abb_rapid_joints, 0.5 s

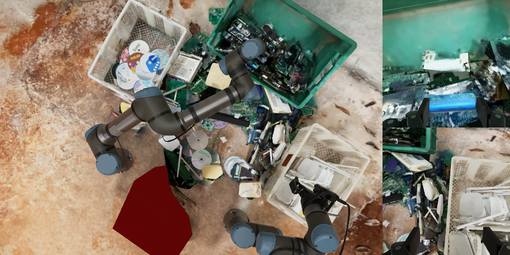R joints -73 -54 -112 -79 83 15, 369 -446 424, 47 1 -88, 0 -100 -1, 88. L joints 55 -32 30 -119 -81 -13, 901 -34 248, 53 -19 -83, -34 -94 0, 68. Camera 324 57 1482, 3 3 -100, 46 -89 -1
T_ROB_R: MoveAbsJ [-72.8,-53.6,-111.7,-78.6,83.4,15.2], vmax, fine, tool0;
T_ROB_R: g_MoveTo 87.6;
T_ROB_L: MoveAbsJ [55.0,-32.3,29.9,-119.4,-81.0,-12.9], vmax, fine, tool0;
T_ROB_L: g_MoveTo 67.6;

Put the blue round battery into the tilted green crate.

T_ROB_L: MoveAbsJ [55.0,-32.2,30.8,-120.2,-81.1,-13.0], vmax, fine, tool0;
T_ROB_L: g_MoveTo 27.1;
